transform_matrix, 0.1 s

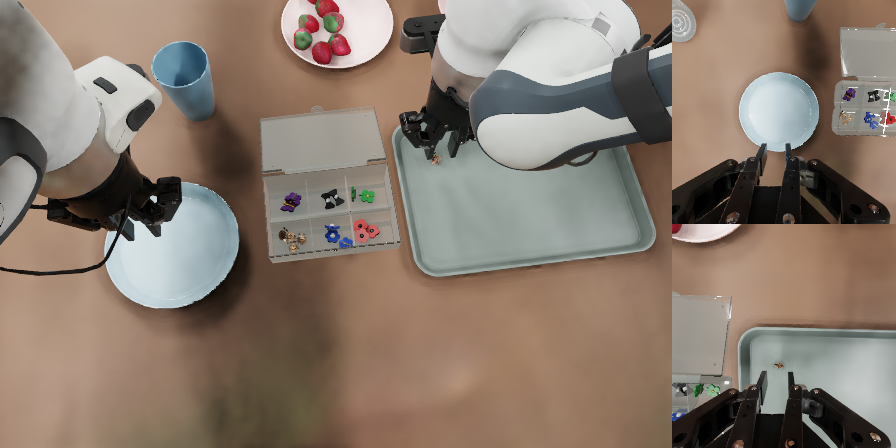R 477 -119 52, -1 1 -100, 2 -100 -1, 30. L 364 271 161, 0 0 -100, 2 -100 0, 27. Camera 110 74 750, 36 -4 -93, -13 -99 -1
right matrix: 1.000 0.021 -0.010 0.477 0.021 -1.000 0.007 -0.119 -0.010 -0.007 -1.000 0.052; gripper: 0.030
left matrix: 1.000 0.019 0.003 0.364 0.019 -1.000 -0.004 0.271 0.003 0.004 -1.000 0.161; gripper: 0.027

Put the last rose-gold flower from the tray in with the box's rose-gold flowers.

right matrix: 1.000 0.023 -0.002 0.483 0.023 -1.000 -0.001 -0.118 -0.002 0.001 -1.000 0.027
left matrix: 1.000 0.020 0.004 0.364 0.020 -1.000 -0.004 0.271 0.003 0.004 -1.000 0.161
